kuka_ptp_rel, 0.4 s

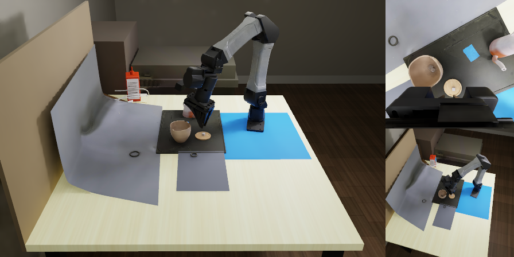R joints 45 85 56 -48 13 60, 196 191 64, 32 -1 -95, -27 -96 -8, 22. Camera 1 1437 723, 16 -87 -47, -98 -19 0

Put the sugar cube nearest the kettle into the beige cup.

PTP_REL {A1 0.11, A2 0.91, A3 -2.24, A4 2.27, A5 -0.23, A6 -0.19}
GRIP(21.4)
